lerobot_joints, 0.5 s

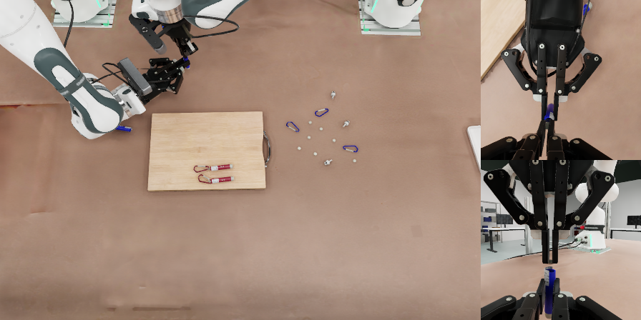R joints 2 43 17 -125 63 95 -164, 256 -146 86, -63 77 1, 77 63 -1, 13. L joints -48 43 -29 -81 20 115 -31, 251 -139 131, -3 3 -100, -77 -64 0, 7. Camera 872 23 1030, -32 0 -95, -1 100 0
{"right_j1.pos": 2.2, "right_j2.pos": 43.0, "right_j3.pos": 16.9, "right_j4.pos": -125.0, "right_j5.pos": 63.5, "right_j6.pos": 95.3, "right_j7.pos": -164.0, "right_grip.pos": 14, "left_j1.pos": -47.9, "left_j2.pos": 42.8, "left_j3.pos": -28.7, "left_j4.pos": -81.1, "left_j5.pos": 19.6, "left_j6.pos": 115.3, "left_j7.pos": -30.6, "left_grip.pos": 8}

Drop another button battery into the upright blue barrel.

{"right_j1.pos": 2.2, "right_j2.pos": 42.8, "right_j3.pos": 16.9, "right_j4.pos": -125.3, "right_j5.pos": 63.5, "right_j6.pos": 95.4, "right_j7.pos": -164.0, "right_grip.pos": 0, "left_j1.pos": -47.8, "left_j2.pos": 42.6, "left_j3.pos": -28.6, "left_j4.pos": -81.8, "left_j5.pos": 19.6, "left_j6.pos": 115.7, "left_j7.pos": -30.7, "left_grip.pos": 0}
